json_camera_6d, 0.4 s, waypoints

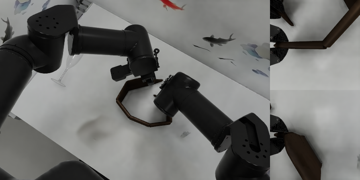R 121 40 944, -10 20 98, -62 75 -22, 10. L 68 -46 941, 18 24 96, -23 -93 27, 9. Camera 963, 0 -27 -96
{"right": {"position": [0.121, 0.040, 0.944], "rotation": [0.778, 0.627, -0.045, -0.620, 0.754, -0.216], "gripper": 0.010}, "left": {"position": [0.068, -0.046, 0.941], "rotation": [-0.958, 0.266, 0.111, -0.228, -0.934, 0.274], "gripper": 0.009}}

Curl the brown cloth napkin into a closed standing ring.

{"right": {"position": [0.110, 0.037, 0.945], "rotation": [0.749, 0.661, -0.051, -0.655, 0.725, -0.212], "gripper": 0.000}, "left": {"position": [0.066, -0.044, 0.940], "rotation": [-0.978, 0.159, 0.138, -0.117, -0.956, 0.269], "gripper": 0.000}}
